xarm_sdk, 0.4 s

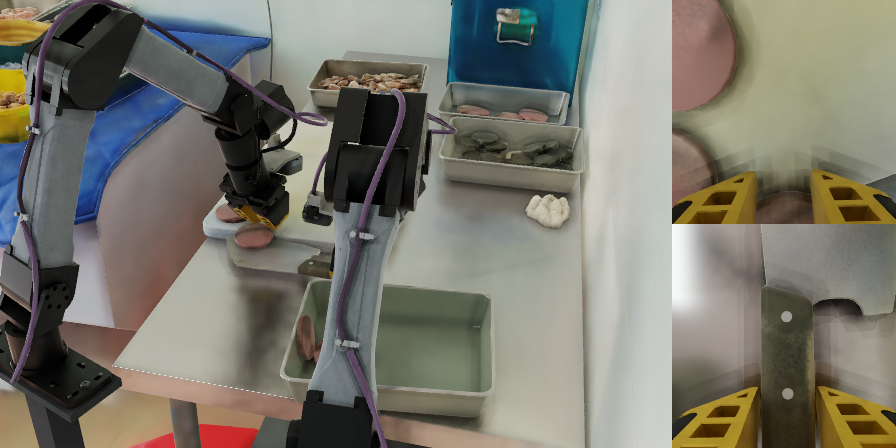R 378 21 25, -18 45 -87, 94 33 -3, 28. L 414 194 35, 31 -2 -95, 4 -100 3, 26. Camera -421 -526 687, 70 49 -52, 57 -82 0
right.set_servo_cartesian([377.8, 20.8, 25.4, -178.1, -29.1, 108.1])
right.set_gripper_position(255)
left.set_servo_cartesian([414.2, 194.5, 35.4, 178.0, -17.7, 3.1])
left.set_gripper_position(241)

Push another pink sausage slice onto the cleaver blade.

right.set_gripper_position(0)
left.set_servo_cartesian([385.6, 197.0, 36.5, 180.0, -15.5, 6.5])
left.set_gripper_position(224)
